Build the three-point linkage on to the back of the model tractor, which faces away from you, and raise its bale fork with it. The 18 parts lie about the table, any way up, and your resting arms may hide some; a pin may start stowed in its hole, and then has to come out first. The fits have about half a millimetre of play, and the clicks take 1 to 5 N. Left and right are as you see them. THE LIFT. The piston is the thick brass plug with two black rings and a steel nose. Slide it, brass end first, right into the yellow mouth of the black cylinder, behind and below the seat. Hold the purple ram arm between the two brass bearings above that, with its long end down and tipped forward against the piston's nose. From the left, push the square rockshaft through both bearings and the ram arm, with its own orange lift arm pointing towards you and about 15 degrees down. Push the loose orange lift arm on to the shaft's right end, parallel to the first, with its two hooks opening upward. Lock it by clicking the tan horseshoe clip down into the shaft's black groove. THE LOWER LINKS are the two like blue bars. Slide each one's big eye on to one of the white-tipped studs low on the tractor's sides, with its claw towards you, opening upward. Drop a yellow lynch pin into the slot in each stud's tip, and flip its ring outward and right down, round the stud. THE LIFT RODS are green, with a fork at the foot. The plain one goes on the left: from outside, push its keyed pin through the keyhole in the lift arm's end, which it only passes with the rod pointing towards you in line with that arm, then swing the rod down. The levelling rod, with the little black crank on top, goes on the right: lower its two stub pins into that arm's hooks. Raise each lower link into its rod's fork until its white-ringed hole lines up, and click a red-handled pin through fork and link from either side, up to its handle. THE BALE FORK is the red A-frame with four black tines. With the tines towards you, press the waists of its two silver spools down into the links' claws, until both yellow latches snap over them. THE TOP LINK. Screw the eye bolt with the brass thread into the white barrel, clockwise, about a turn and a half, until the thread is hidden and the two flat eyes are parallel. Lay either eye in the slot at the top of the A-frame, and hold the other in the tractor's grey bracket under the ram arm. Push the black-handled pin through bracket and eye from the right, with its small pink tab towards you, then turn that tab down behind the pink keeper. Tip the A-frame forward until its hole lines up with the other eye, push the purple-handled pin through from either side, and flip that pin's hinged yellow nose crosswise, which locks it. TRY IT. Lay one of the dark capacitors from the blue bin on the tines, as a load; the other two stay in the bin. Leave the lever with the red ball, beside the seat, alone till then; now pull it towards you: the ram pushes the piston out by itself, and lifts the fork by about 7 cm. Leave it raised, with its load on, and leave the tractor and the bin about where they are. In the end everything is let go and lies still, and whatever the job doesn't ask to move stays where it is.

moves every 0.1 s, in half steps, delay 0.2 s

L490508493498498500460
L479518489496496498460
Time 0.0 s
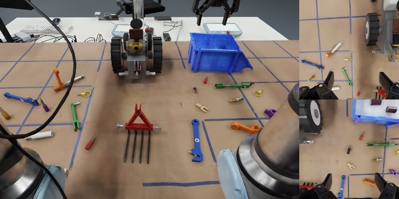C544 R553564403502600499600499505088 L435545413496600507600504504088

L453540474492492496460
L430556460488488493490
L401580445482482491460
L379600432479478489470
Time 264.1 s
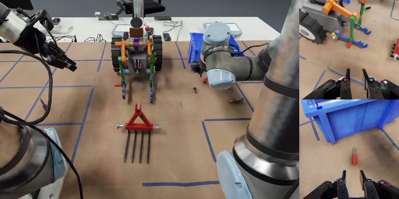C544 R566624413520585550592501462031 L431591378555580524544497410026

R506506500
R504506498
R502504498
hold
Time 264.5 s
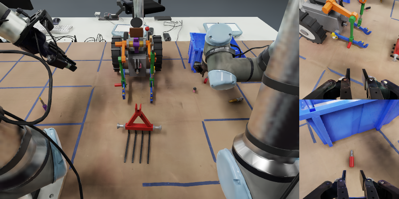C544 R568625414521584550592501461031 L431591378556580524544497410026

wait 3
R500506506
R501514510
R507532522498502500500
R510546535498504500500
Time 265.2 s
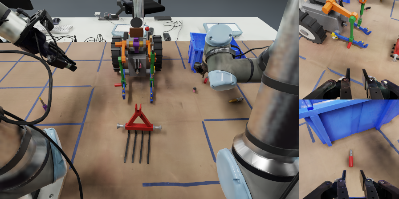C544 R568626414521584549592500461031 L431591378556580524544497410026

R514554539
R514558539
R514554537
R514548533
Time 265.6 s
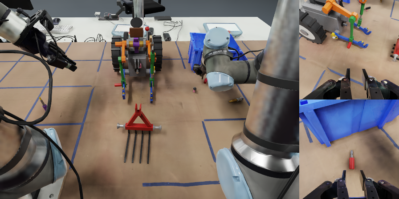C544 R569631417521585548592500460031 L431591378556580524544497410026

R513538527
R509530520
R507520514
R503512510
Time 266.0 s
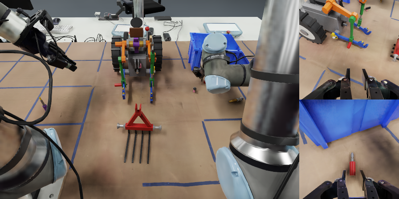C544 R570637420521585548591500459031 L431591378556580524544497410026

R502506506502502500470
R502502504502502500470
R502500502502502500470
hold
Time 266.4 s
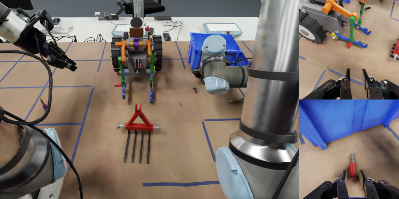C544 R571639422521585548591500459031 L431591378556580524544497410026

R500498502500500500477
R500498500500500500487
R500500500500500500487
R500500500500500500487
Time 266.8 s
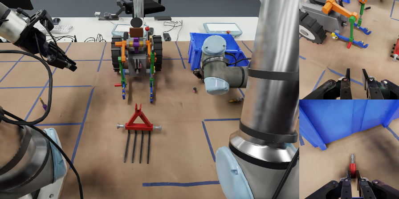C544 R571639422522585548591500459013 L431591378556580524544497410026

R500492500 L514508501500494502500
R500484500 L528514501500486502500
R498466500498498500490 L562532503502470504500
R496448500498496500490 L594546505504456506500
R480438493492480500490 L630564507506438506500
R465434486486464497490 L660576506508424504500
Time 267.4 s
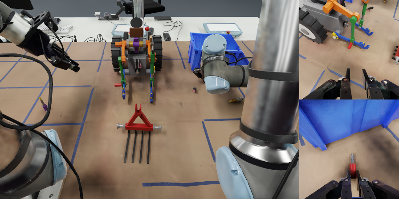C544 R571637422522585548591500459013 L436593379552580529551498414026

R439442475476436497490 L682580507512414503500
R418454466468412494490 L696582508516408499500
R396466457466386496490 L710578509522402495500
R380476450464368496490 L724574510526398491500
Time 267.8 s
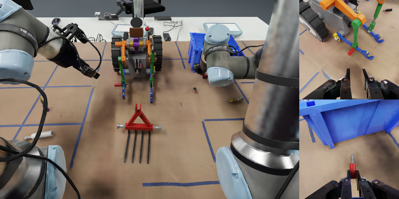C544 R567630420516588546596497472013 L451601380540581542570501429026

R371484445470356500490 L736570510533394486500
R365486443474350505490 L746566511539392482500
R361488441483346511490 L734566504539400480500
R359488441489344515490 L716568497541410480500
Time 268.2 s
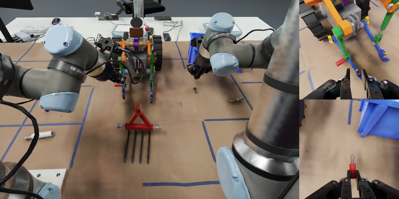C544 R554627415496594535597495524013 L472610382522578558591506458026

R359488441499344522490 L671576481535430484500
R359486441507346528490 L622582468527450487500
R371486445512358531490 L570582462518470491500
R380488450514372533490 L534580460510484495500
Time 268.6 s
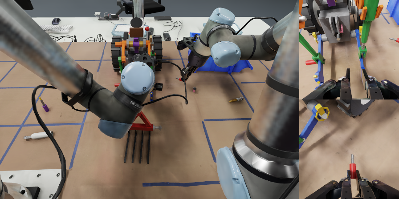C544 R535626407470594516556503583013 L499619383500567575600502499026

R404492459515398529490 L514568465506492498500
R426494468513420525490 L501554472
R451496479509448516490 L499538480
R471498486505468510490 L497524488
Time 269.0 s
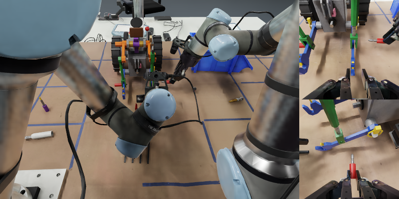C544 R523625402455589503513503599013 L503627379496563577600500505026

R482500493504484506490 L498514492
R490500495502492504490 L498508496
R494500498 L498504498
hold
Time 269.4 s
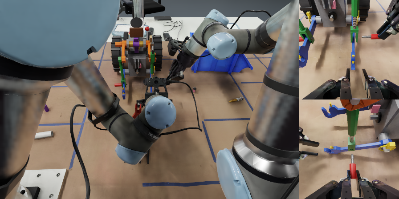C544 R519625400451587498496500600013 L503631377496563578600500506026

hold
hold
hold
hold
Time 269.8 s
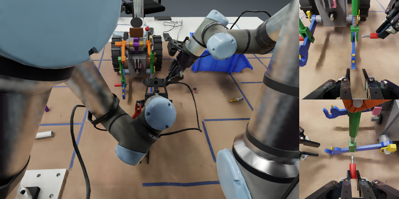C544 R518625400450586497494500600013 L503631377495563578600500506026

hold
R502502500492500500490 L500498500492500500500
R502500500484500499490 L498496502486502499500
R502500502470500498490 L496492506470502498500
R502498502458500498490 L494488508458504498500
R502498502456500498490 L494488508456504498500
R502498502458500498490 L494486508458504496500
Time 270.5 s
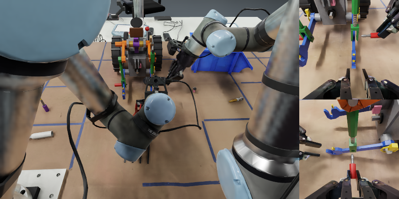C544 R518625399450586492494506600013 L503631377496567574600501505026

R502498502470500498490 L496488506470502496500
R502498502482500499490 L498490504482502497500
R502498502490500499490 L500492502490502497500
L500494502
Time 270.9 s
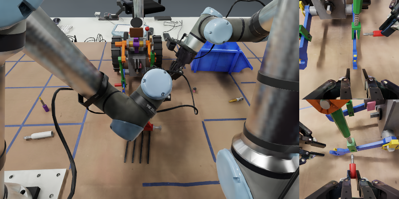C544 R518625399450584477494523597013 L502630378497579561600501503026

L500496502
L500496502
hold
hold
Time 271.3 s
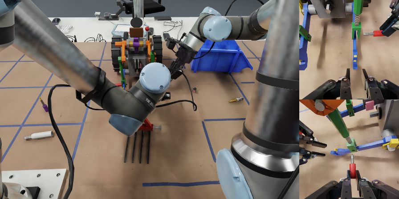C544 R518625399451583475494526596013 L502630378498581559600500503026

hold
L500506504
L499514510
L501526518
L501536524
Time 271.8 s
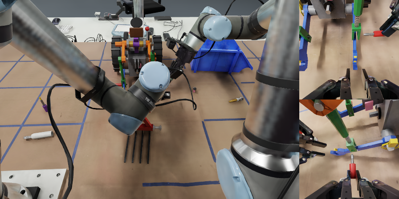C544 R518625400451583474494526596013 L502629378499581559600500503026

L501542528
L498544530
L499538526
L499532522
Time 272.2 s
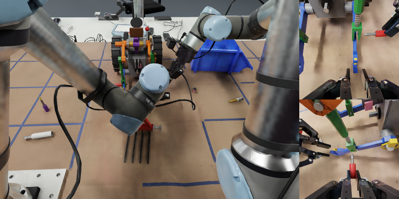C544 R518625400451583475494526596013 L502633381499581559600500503026

L499524514
L500516508
L500510504500498502475
L500504500500498502475
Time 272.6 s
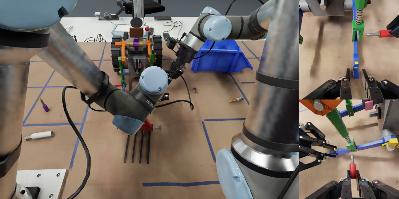C544 R518625400451583475494526596013 L501637383499581559600500503026

L500502500500498502475
hold
L500502498500500500488
L500502498500500500490
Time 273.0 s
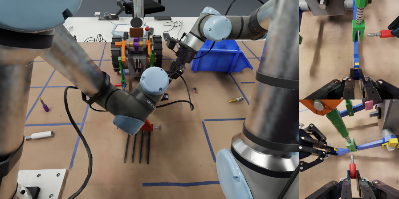C544 R518625400451583475494526596013 L501637384498581559600500503011

L500502498500500500490
L500502498500500500490
L502500498
L506498498498498500490
L506494498496496500490
L508492498492494498490
L506488496490496497490
L506486496490496497490
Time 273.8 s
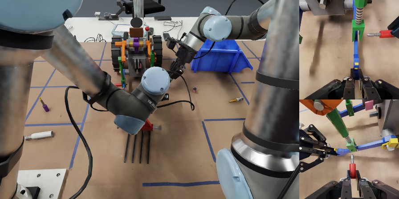C544 R518625400451583475494526596013 L502637384497581558600500504011

L504484496488498499490
L502484496488500499490
L502482496488500499490
L500482496488500499490
